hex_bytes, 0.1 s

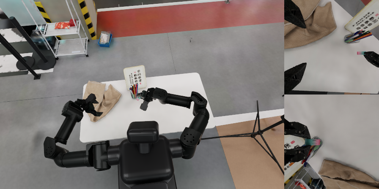R -49 1290 679, -38 85 36, -85 -47 23, 20. L -364 1269 566, 50 82 28, 47 0 -88, 95. Camera 1437, -2 88 48, 100 2 0

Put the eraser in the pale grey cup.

7BA84881F8197AC6C7FFF800800800800800800000
